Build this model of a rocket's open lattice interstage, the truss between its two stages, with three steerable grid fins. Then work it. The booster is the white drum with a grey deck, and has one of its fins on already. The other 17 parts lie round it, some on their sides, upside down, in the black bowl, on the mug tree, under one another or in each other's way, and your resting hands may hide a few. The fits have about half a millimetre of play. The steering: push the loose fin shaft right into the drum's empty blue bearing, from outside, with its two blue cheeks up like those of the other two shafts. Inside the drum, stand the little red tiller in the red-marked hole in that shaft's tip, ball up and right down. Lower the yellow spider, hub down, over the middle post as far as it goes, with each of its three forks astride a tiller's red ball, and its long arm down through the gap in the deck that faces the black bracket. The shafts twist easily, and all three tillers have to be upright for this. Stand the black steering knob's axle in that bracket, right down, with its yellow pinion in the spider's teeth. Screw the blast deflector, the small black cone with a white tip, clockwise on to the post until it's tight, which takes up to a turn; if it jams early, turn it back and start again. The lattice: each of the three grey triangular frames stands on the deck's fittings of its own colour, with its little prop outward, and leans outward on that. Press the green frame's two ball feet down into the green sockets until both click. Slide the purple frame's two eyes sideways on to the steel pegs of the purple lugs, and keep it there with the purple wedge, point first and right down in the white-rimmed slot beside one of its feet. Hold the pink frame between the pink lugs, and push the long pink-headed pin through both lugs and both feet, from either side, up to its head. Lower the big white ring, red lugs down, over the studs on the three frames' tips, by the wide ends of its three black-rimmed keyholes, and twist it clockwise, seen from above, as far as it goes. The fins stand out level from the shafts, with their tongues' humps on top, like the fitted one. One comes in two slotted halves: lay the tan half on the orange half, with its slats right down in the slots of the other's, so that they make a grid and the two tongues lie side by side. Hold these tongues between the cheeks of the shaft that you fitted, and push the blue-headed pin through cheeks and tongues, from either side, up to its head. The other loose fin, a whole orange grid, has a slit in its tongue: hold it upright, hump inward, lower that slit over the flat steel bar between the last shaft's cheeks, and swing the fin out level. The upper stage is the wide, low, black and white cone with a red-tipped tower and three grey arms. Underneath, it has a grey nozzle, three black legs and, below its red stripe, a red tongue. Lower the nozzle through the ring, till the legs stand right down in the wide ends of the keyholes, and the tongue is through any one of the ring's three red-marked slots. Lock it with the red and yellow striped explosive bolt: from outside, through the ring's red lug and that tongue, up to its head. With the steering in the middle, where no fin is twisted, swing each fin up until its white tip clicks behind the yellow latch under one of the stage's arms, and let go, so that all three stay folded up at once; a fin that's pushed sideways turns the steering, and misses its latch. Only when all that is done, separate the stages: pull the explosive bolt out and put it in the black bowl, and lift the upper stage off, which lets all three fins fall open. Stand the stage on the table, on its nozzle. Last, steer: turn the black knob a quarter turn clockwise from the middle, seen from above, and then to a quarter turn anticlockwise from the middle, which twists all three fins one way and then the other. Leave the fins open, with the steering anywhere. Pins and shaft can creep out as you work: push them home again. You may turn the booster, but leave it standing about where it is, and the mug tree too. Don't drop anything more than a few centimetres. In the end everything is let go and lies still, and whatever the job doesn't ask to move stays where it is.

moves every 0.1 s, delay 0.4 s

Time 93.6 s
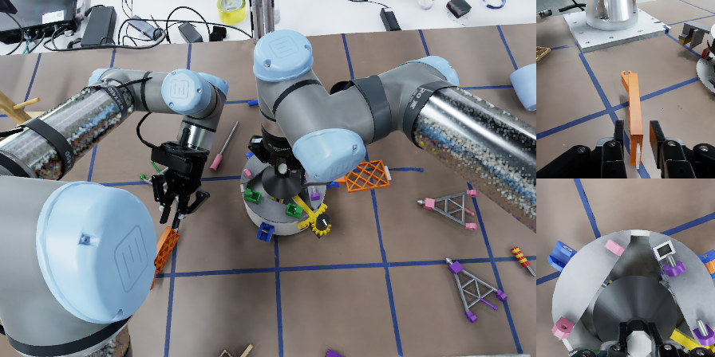C565 R503660336499600497596500471021 L440679313466547419407500538026

R500502499500583500490
R500502499500583500490
R500502499500583500490
R500502499500582500490
R500502499500582500490
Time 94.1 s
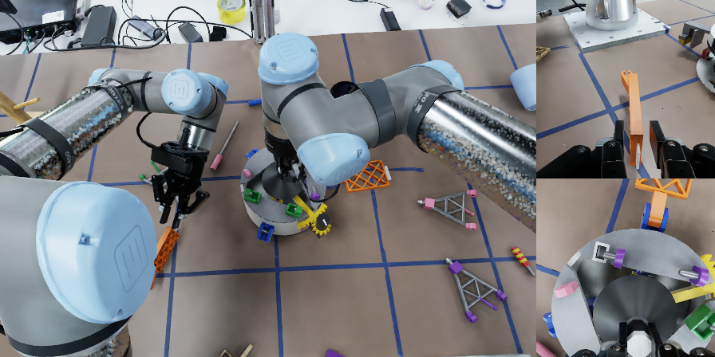C565 R503660336496600498531500405021 L440679313466547419407500538026

R500502499499582500490
R500502499499582500490
R500502499499582500490
R500502499500582500490
R500502499500581500490
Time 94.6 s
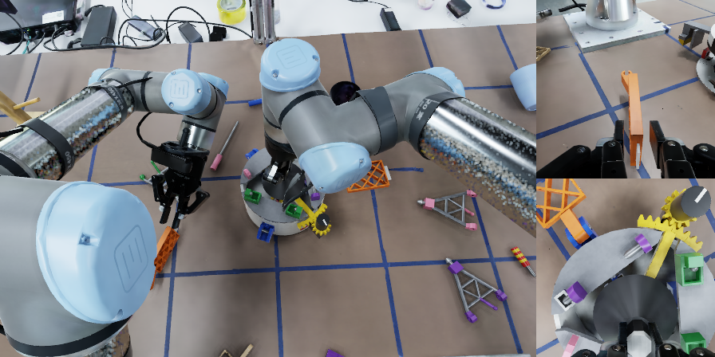C565 R503661336496600502447500415021 L440679313466547419407500538026

R500502499500581500490
R500502499500581500490
R500501499500576500490
R500501499500572500490
R500501499499560500490
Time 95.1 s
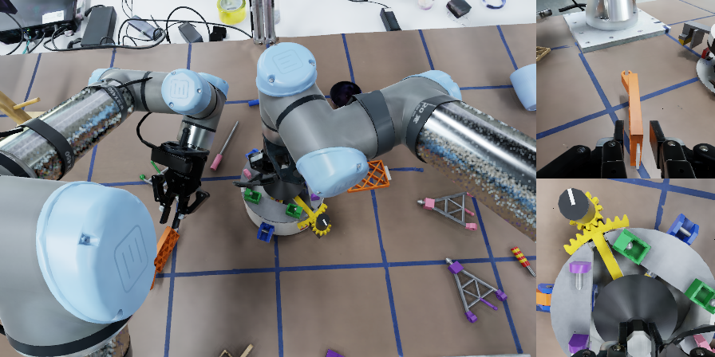C565 R504661336499600504401499485021 L440679313466547419407500538026

R500501499499550500490
R499501500499542500490
R499500500500537500490
R499500500500535500490
R499500499500533499490
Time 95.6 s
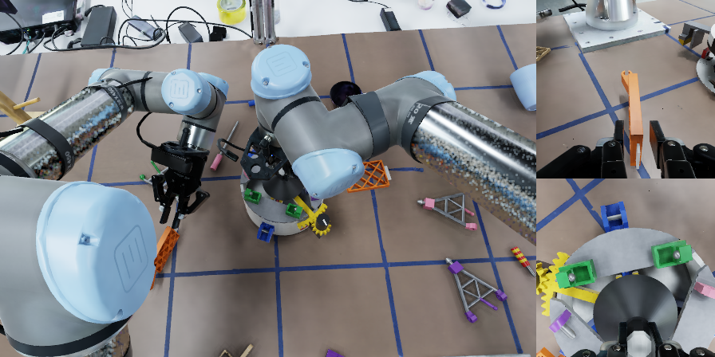C565 R504661336501600504419499558021 L440679313466547419407500538026

R500500499500533500490
R500500499500532500490
R500500499500530500490
R500500499500527500490
R499500500500520500490
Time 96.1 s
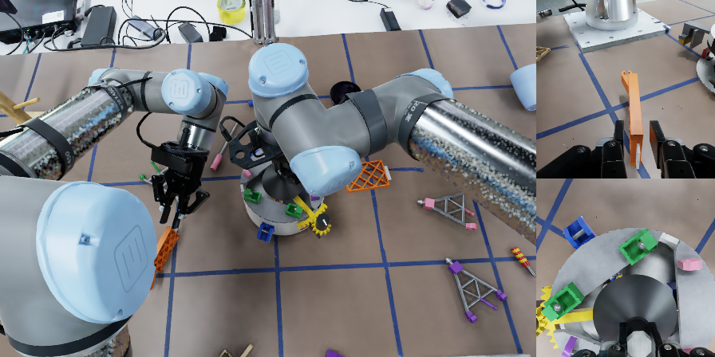C565 R503661336502600503448499585021 L440679313466547419407500538026

R499500500500513500490
R499500500499507500490
R499500500499503500490
hold
hold
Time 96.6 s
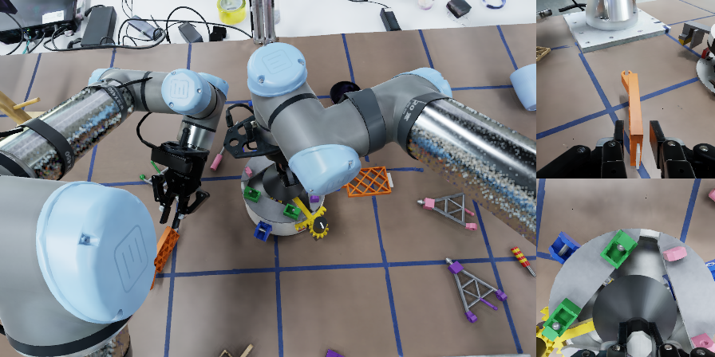C565 R504662336503600502475499597021 L440679313466547419407500538026

hold
hold
hold
R499500499500500500514
R499500499500500500514
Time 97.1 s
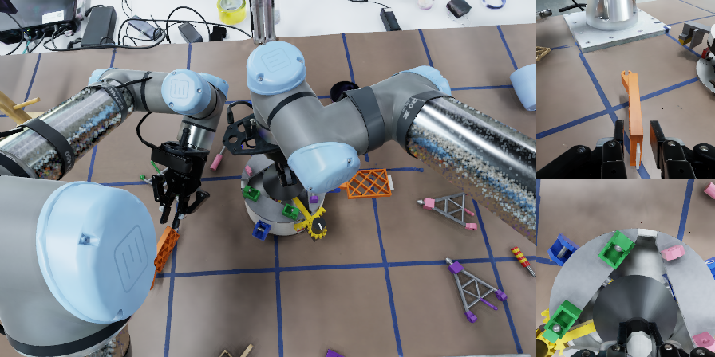C565 R503662336503600501479500598022 L440679313466547419407500538026

R499500499500500500514
R499500500500500500514
R500500500500500500509
hold
hold
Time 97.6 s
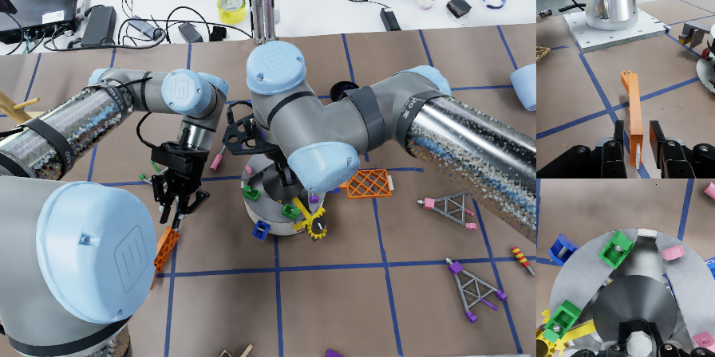C565 R503662336503600501479500598024 L440679313466547419407500538026

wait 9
R500492500
R499485500
R499473499
R498463499
R498456499 L499504498
R498452500 L498507495
R500453501500494500500 L496512491
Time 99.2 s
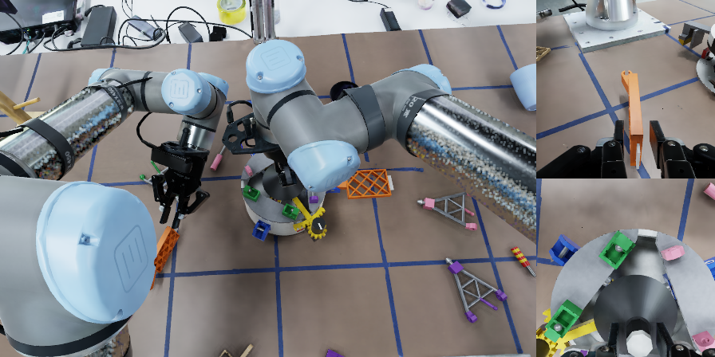C565 R503660335503600501479500598036 L440679313466547419407500538026

R501455503500488500500 L494515488
R506461506500474500506 L493517487
R510466508499462500506 L493517487
R515475510498450500514 L494515489
R519482512498442500514 L495512491
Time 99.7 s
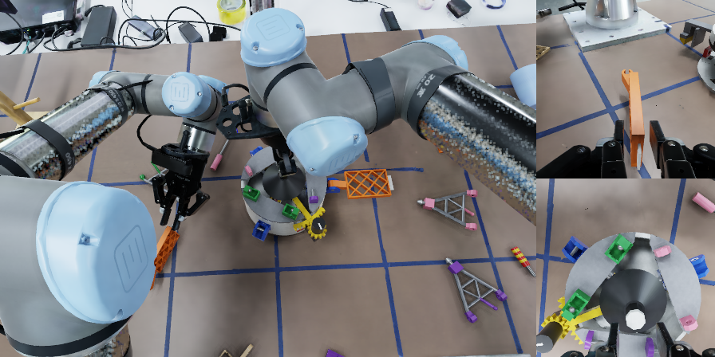C565 R503649335503600501479500598036 L440680313466547419407500538026

R522489513498437500515 L496508494
R524495513498435500514 L497505496
R526500513498433500513 L498502498500500500474
R527503513498433500512 L499501499500500500474
R528506513498433500512 L499500499500500500474
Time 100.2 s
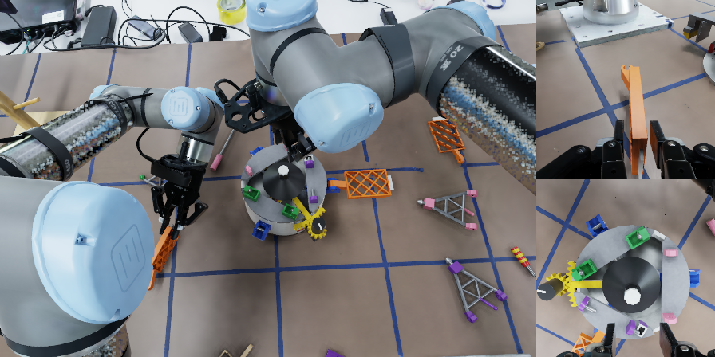C565 R506639338503600501441501581045 L438686309466547419407500538026

R528509513498433500511
R528510513498432500511 L499500500500500500487
R529512513498432501510 L500500500500500500488
R529513513498432501511 L500500500500500500488
R530514513499432501510 L500500500500500500488
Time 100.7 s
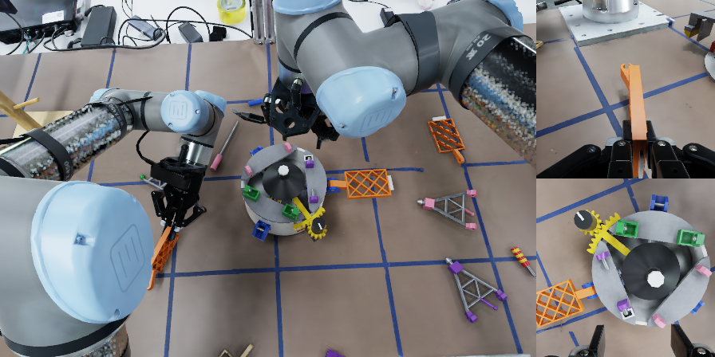C565 R513639342503600500403502523061 L437686308466547419407500538013

R530514513499433501510
R530515513499433501510
R530515513499433500505
R531516513499433500505
R531517513499432500500
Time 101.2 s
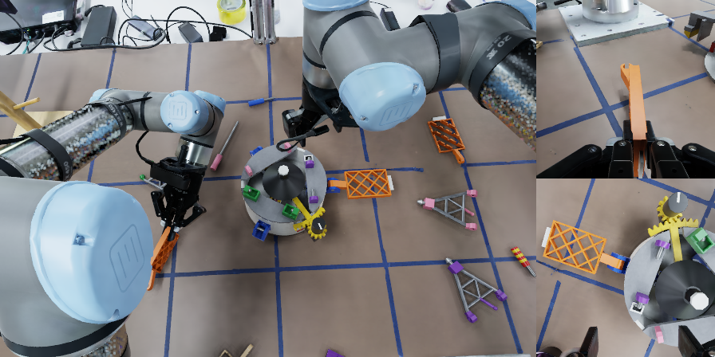C565 R522643346502600500411502454074 L437686308466547419407500538013

R531518512499432500500
R531519512499432500500
R531519512499432501500
R531519511499432501500
R531519511500433501500
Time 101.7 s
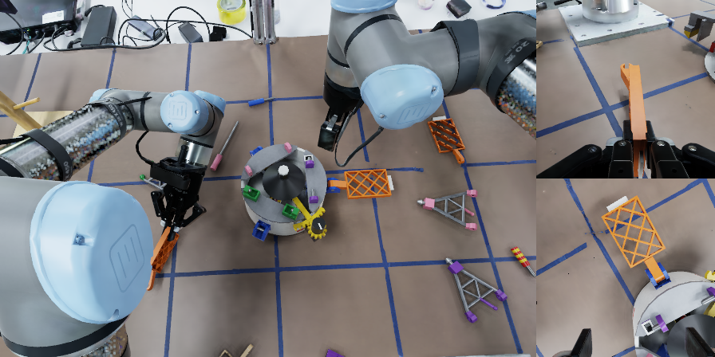C565 R531647350501600500463501407081 L437686308466547419407500538013

R531518510500435501500
R530518509500438501500
R526516507500451500500
R522513504500463500500
R515510502500477500500
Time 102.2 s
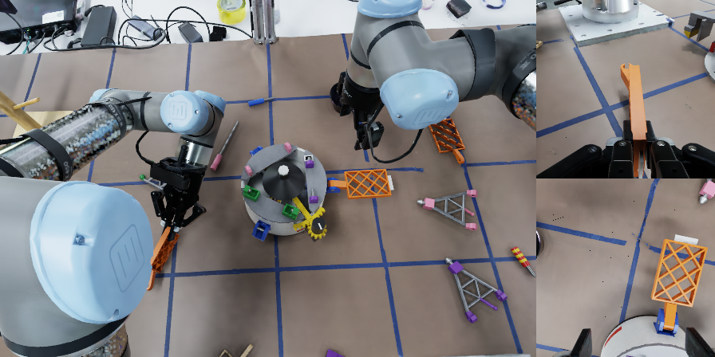C565 R540652354500600500533500406081 L437686308466547419407500538013

R510506501500487500500
R506504501500493500500
R503502500500497500500
R502501500
hold
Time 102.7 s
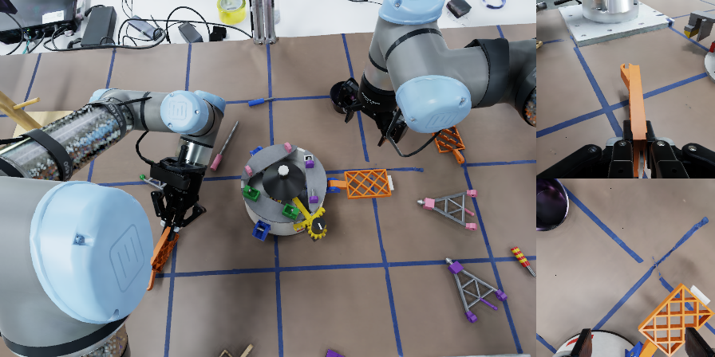C565 R547656356500600500573500432081 L437686308466547419407500538013

hold
hold
hold
hold
hold
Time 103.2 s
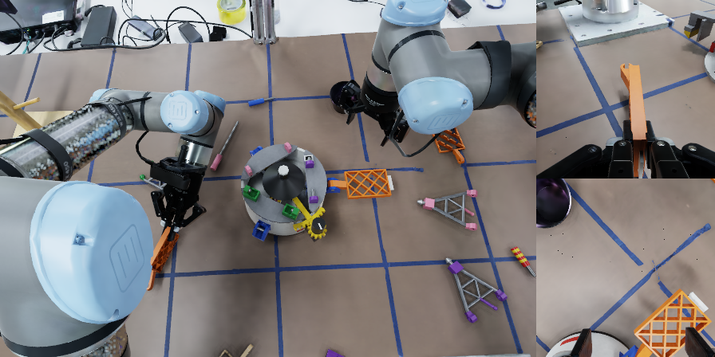C565 R548657356500600500576500435081 L437686308466547419407500538013

L500493500
L500487500
L500475500
L500466501
L503457500503498501490
L505451500505496502490
L514445499514490505490
L522440499522484508490
L535438498533477511490
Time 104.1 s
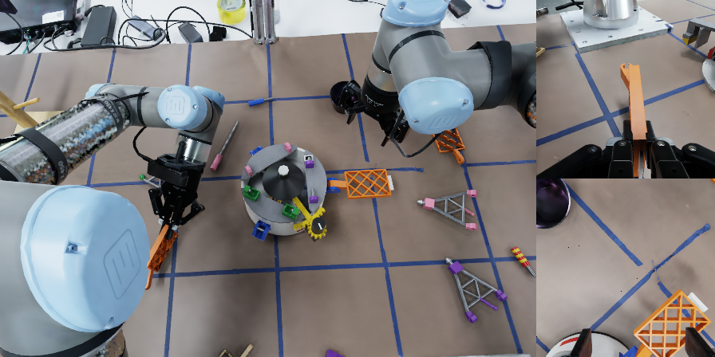C565 R548657356500600500576500435081 L437682308466547419407500538013

L545437497540471514490
L553440497546467516490
L558443497549465516490
L561447497551464517490
L563450497551463517490
